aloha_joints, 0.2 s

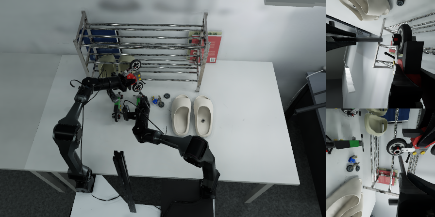R joints 66 103 -76 -83 60 16, 344 22 256, 97 2 -26, 26 2 97, 8. L joints -4 98 -82 -73 53 -105, 434 92 288, 47 -81 -35, 80 55 -22, 23. Camera -349 -123 1351, 51 4 -86, 6 -100 -1
[-0.075, 1.712, -1.439, -1.272, 0.929, -1.828, 0.23, 1.151, 1.789, -1.324, -1.450, 1.041, 0.285, 0.08]

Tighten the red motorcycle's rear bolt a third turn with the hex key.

[-0.075, 1.712, -1.439, -1.272, 0.929, -1.828, 0.00, 1.133, 1.827, -1.353, -1.466, 1.041, 0.287, 0.00]
